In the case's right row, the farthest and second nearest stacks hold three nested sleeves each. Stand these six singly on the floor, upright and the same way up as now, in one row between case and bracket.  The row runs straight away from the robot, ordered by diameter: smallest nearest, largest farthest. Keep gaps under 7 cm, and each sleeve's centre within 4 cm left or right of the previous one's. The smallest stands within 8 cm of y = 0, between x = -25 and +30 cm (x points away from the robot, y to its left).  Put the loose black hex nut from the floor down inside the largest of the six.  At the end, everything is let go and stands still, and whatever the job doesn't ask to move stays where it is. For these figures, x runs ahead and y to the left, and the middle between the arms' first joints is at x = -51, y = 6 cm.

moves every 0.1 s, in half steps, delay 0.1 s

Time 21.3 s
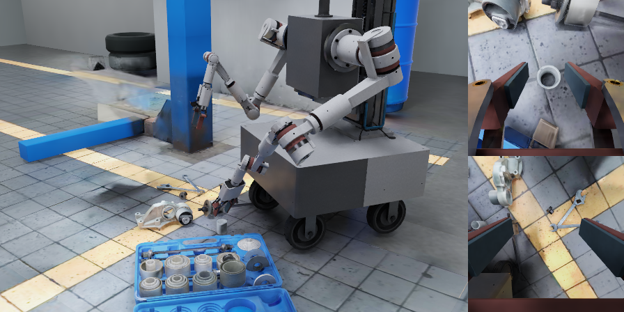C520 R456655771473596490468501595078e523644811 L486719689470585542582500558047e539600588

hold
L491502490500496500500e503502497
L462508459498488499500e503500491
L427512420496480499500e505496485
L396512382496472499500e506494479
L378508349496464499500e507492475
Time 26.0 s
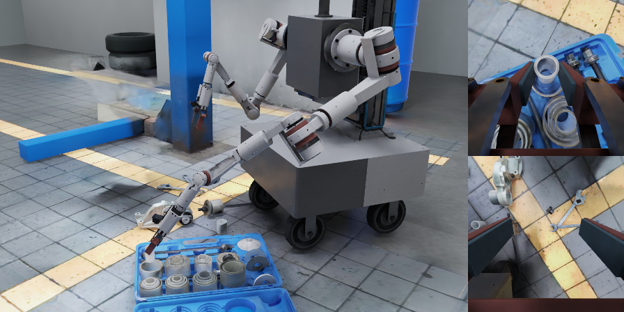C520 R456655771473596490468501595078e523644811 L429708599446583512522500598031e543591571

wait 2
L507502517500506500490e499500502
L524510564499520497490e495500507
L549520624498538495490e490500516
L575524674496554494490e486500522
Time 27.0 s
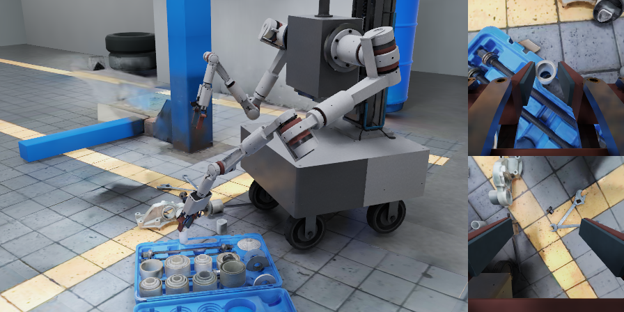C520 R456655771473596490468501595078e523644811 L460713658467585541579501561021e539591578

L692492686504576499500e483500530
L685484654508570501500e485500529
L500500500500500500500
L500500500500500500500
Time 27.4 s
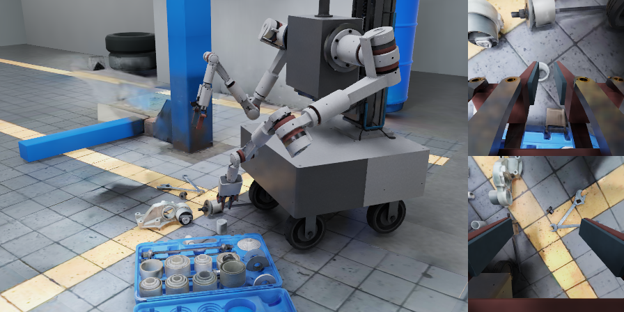C520 R456655771473596490468501595078e523644811 L490712685486584552596499527020e536591582

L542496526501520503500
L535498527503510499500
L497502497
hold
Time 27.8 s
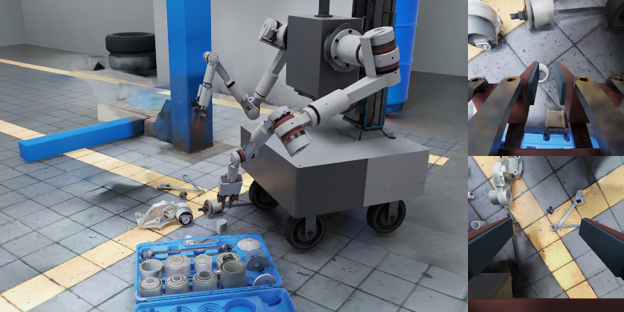C520 R456655771473596490468501595078e523644811 L492711687488584553597500522020e536590583

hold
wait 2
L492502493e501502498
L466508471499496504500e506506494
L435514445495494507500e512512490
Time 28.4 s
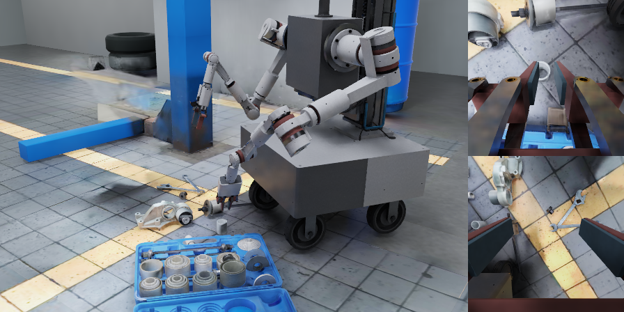C520 R456655771473596490468501595078e523644811 L489712684487584552597501523020e536591582

L417520419494492511500e516516485
L411522404496490511500e519518482
L418524396494492511500e521520482
L427520401495490509500e520518486
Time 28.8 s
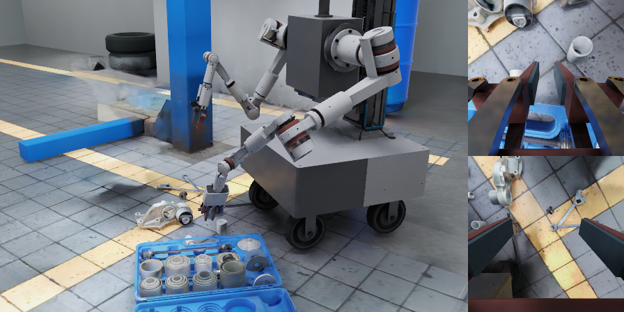C520 R456655771473596490468501595078e523644811 L473716668478585548596509527020e539593580

L446514419496492505500e515514488
L470508449499496504500e509508493
L488504481e506504496
L499502497
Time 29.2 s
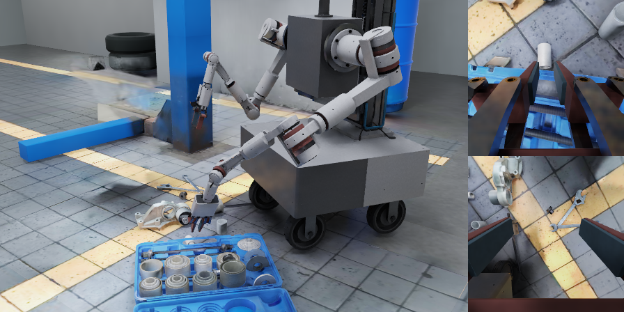C520 R456655771473596490468501595078e523644811 L463719653473585545594513531020e542596577

hold
hold
hold
L500500500512460479527
L500500500523422459527
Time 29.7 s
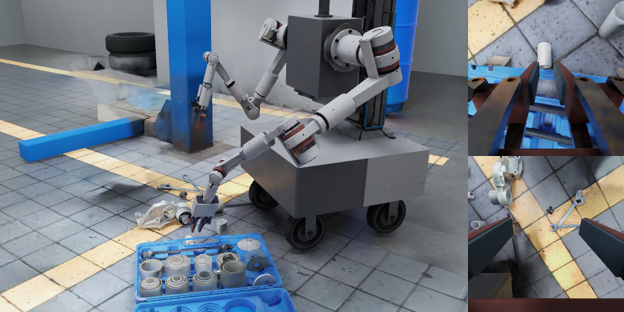C520 R456655771473596490468501595078e523644811 L463719653473585545592509538024e542596577

L499500497527416455518
L500500500527416455500
L498500499527414455500
L499498497526416456500
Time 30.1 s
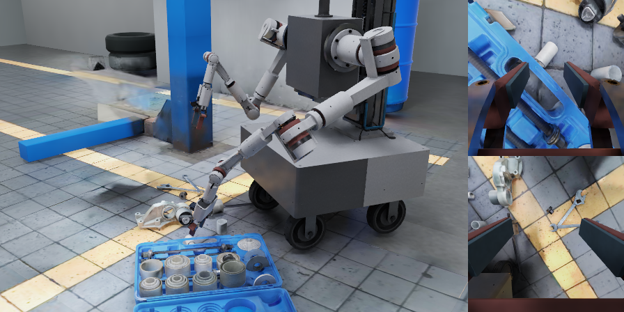C520 R456655771473596490468501595078e523644811 L463719653473585545547471583045e539592579

L499498497526416456500
L500500500527416455500
L500500500527416455500
L500500500527416455500
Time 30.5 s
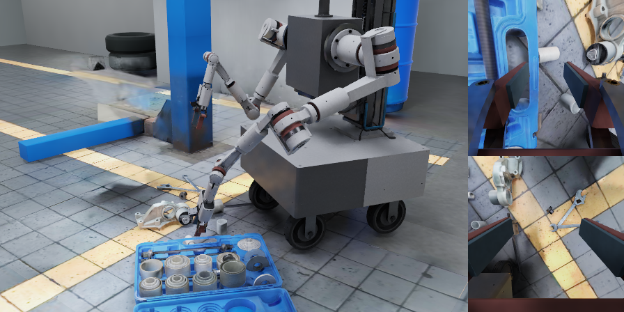C520 R456655771473596490468501595078e523644811 L464719653473585545474448582045e534587582

L498500499527416455500
L498500499527414455500
L498500499527414455500
L499498497527416455500
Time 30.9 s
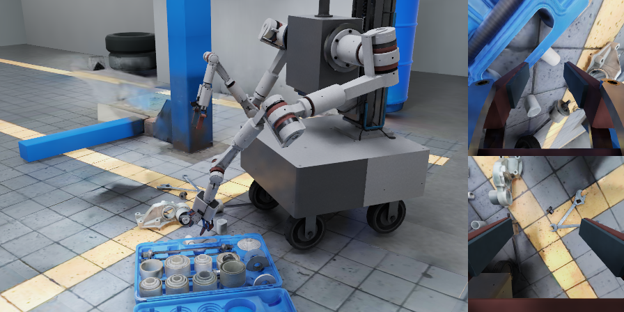C520 R456655771473596490468501595078e523644811 L464719654474585546416456533045e531582585

L498498499527416455500
L498500499527414455500
L495508507505450474500e477478545
L493514514483486494500e465468579
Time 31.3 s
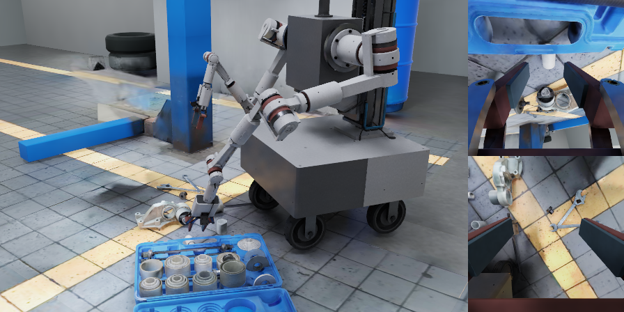C520 R456655771473596490468501595078e523644811 L463720653473586544406486470045e527579591

L494510521481498500500
L495510519482500498500
L495512515482498498500
L494510517484500498500
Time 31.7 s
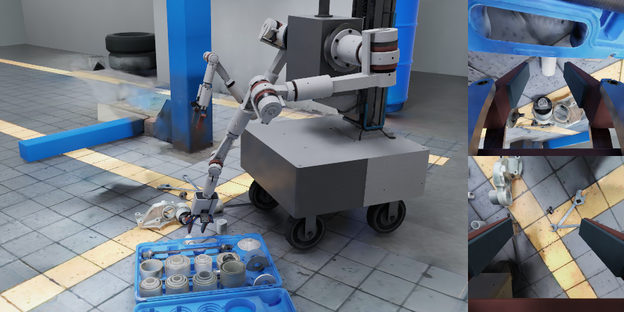C520 R456655771473596490468501595078e523644811 L463723656474591531407485467045e521573608

L495508513487500500500e494494564
L494506511487498500500e497498554
L497508509488498498500
L498508512490500498500
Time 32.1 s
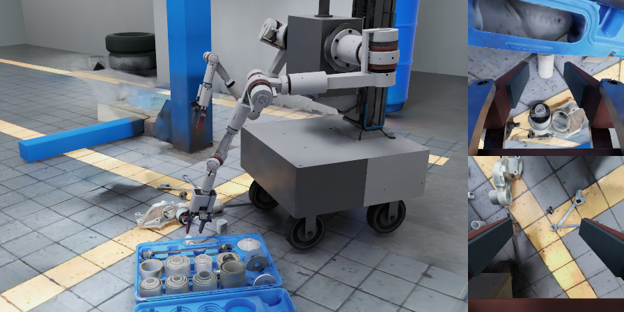C520 R456655771473596490468501595078e523644811 L461724658475594522407483467045e519571623

L496506511492500499500
L497506509492500499500
L497506508492498499500
L498504506494498500500
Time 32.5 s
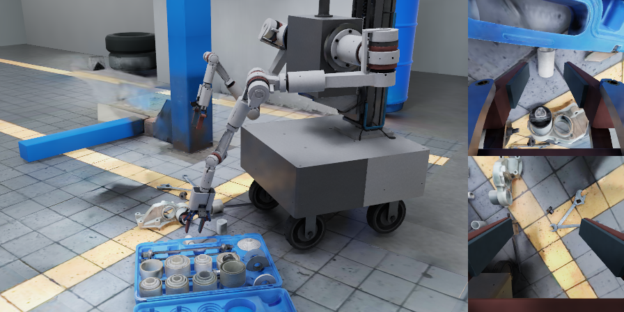C520 R456655771473596490468501595078e523644811 L460725661475596516407481467045e520571632

L498502506494500500500e503504510
L498504506e502506505
L500504506496500501500
L499504504
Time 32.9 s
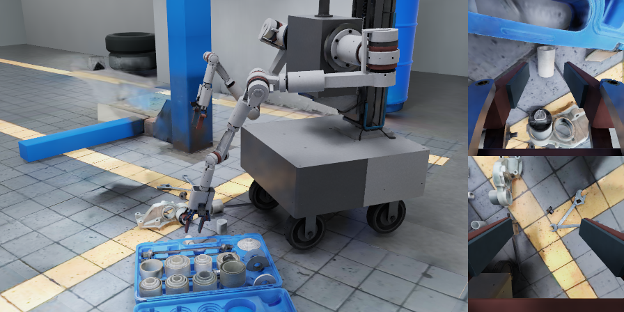C520 R456655771473596490468501595078e523644811 L460726661475596511408480467045e521572637

L498502506496500501500e503506510
L498502506496500499500
L501504504496500499500
L498504506496498499500
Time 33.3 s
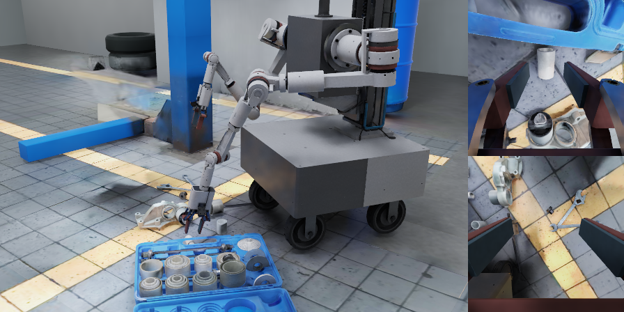C520 R456655771473596490468501595078e523644811 L459727662476597508408479467045e521573639

L499504504496500499500
L501504504496500501500
L499502504
L499502504496500499500
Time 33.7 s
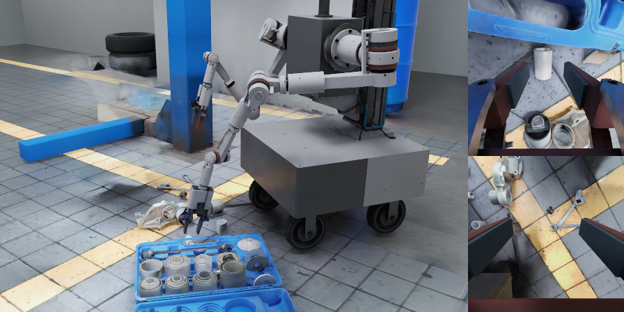C520 R456655771473596490468501595078e523644811 L458727662475597504408478467045e522575640

L501504504
L500504506496498501500
hold
hold
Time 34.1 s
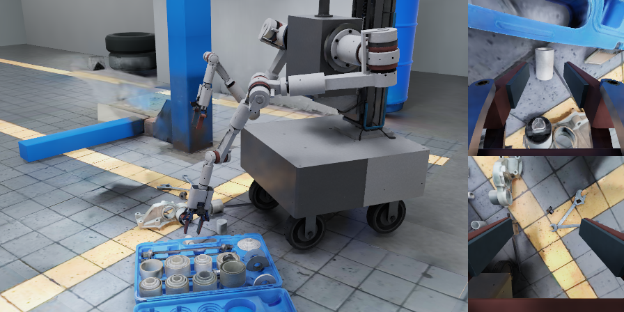C520 R456655771473596490468501595078e523644811 L459728663476597501408478467045e522577640

hold
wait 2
L497512501
L497522503500502500500
L498526506
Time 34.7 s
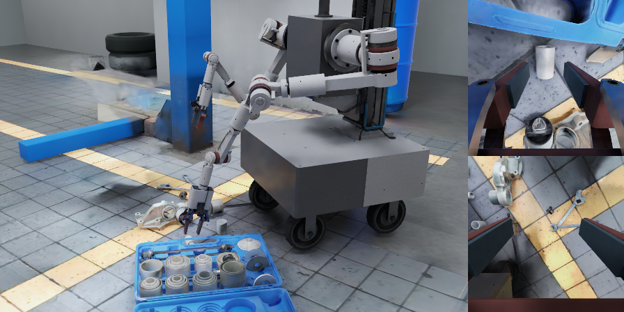C520 R456655771473596490468501595078e523644811 L458729664476597501408477468045e523579640

L497524503
L497524501
L497524501
L496522501
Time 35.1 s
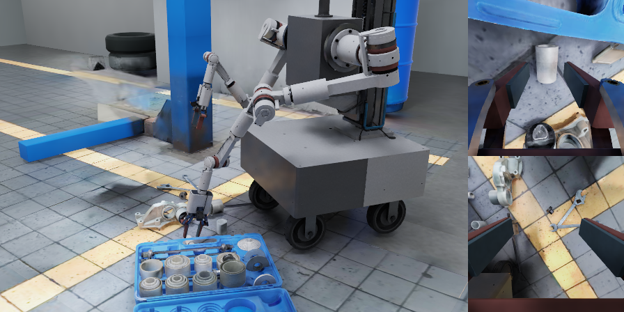C520 R456655771473596490468501595078e523644811 L457735664476597501408477468045e526588639

L497520501
L497518501
L497514501
L499508502503500499475
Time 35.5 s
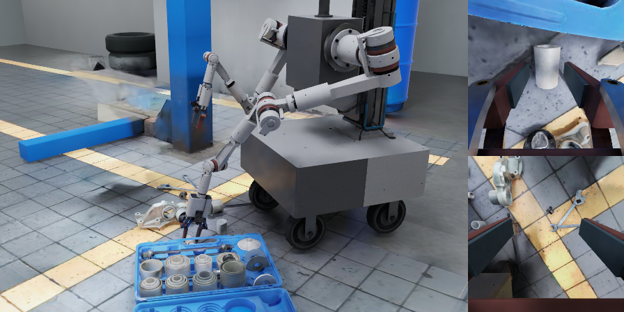C520 R456655771473596490468501595078e523644811 L456738665476597501408477468045e528593639

L502504501502500501475
L500500500500500500483
L501500498498502499490
L500500500500500500490
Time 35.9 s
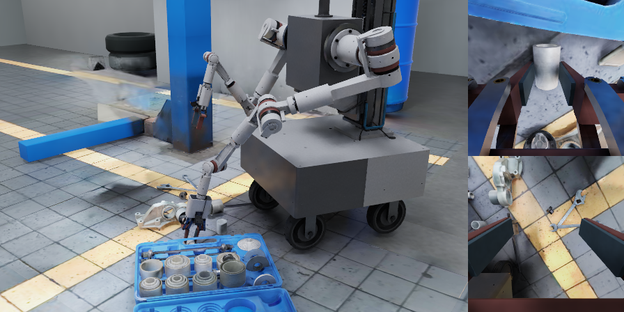C520 R456655771473596490468501595078e523644811 L456738664476597502408478469031e529595638

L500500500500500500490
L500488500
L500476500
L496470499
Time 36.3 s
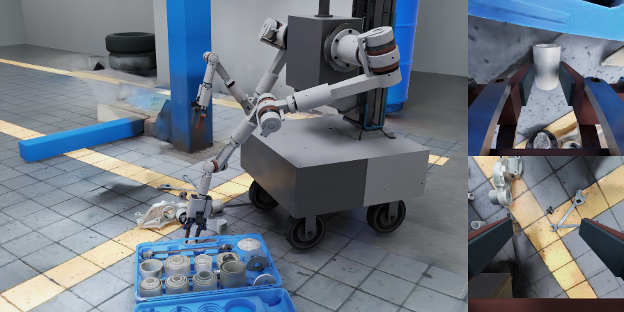C520 R456655771473596490468501595078e523644811 L457738664477597502408479469031e528593638

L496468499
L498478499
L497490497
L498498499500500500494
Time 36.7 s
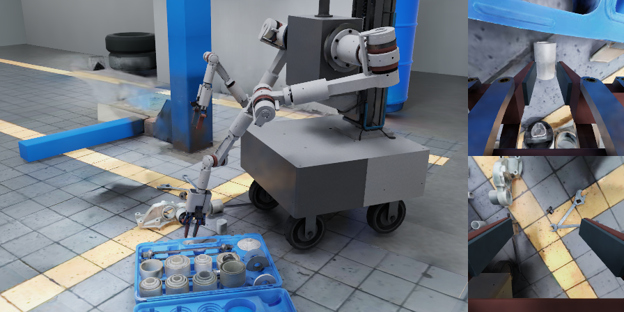C520 R456655771473596490468501595078e523644811 L456732664476597502408478469023e525586638

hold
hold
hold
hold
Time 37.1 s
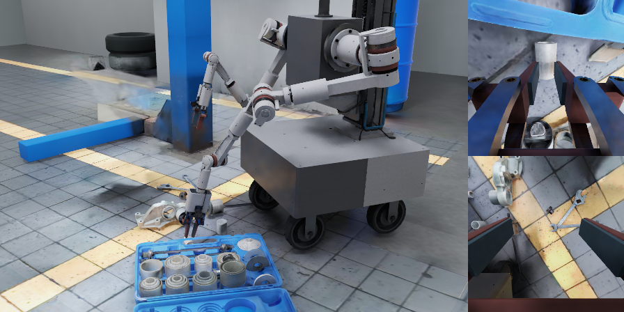C520 R456655771473596490468501595078e523644811 L456732664476597502408478469020e525585638

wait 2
L500500500500500500536
L500500500500500500536
L500500500500500500526
L500500500500500500508
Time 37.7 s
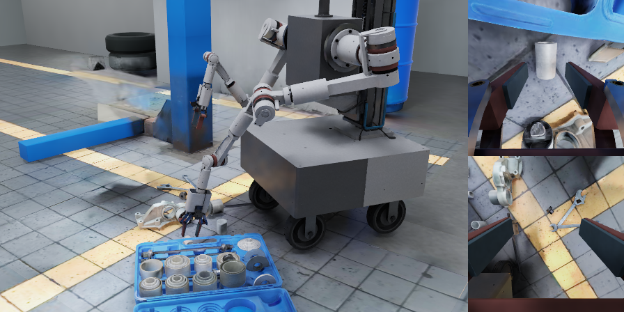C520 R456655771473596490468501595078e523644811 L456732664476597502408478469055e525586638

hold
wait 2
L501506498
L501514498
L500516500503500499500
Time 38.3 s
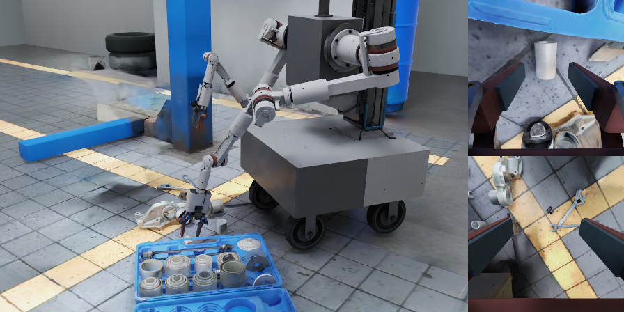C520 R456655771473596490468501595078e523644811 L456733664476597502408478469056e525587638

L500514500
L501512498
L500510500
L500510500501500498500
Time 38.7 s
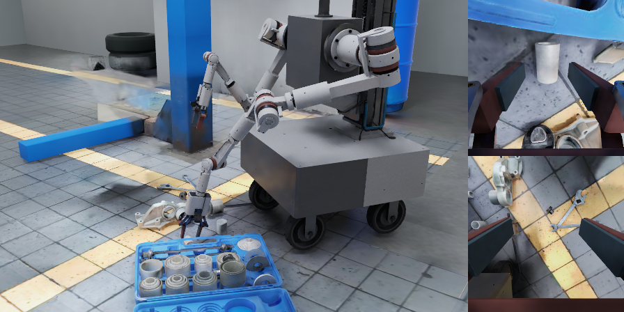C520 R456655771473596490468501595078e523644811 L456735664476597503407478469056e527591637

L502510501
L500508500
L500508500
L501506498e507516488
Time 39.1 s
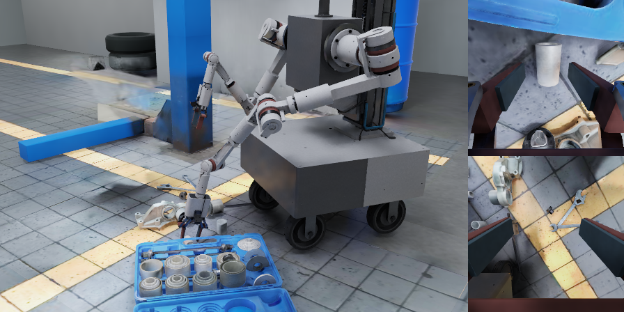C520 R456655771473596490468501595078e523644811 L456737664477597503407479469056e529595636

L503506499503500499500e507516486
L502506501
L500506500
L500506500
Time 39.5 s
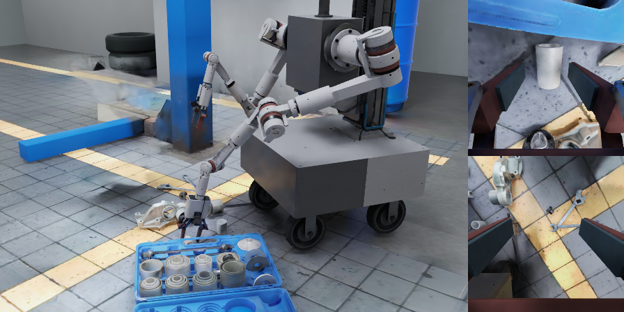C520 R456655771473596490468501595078e523644811 L456738664477597504407480469056e530597635

L500504500
L500504500
L500504500
L500506500e511520493
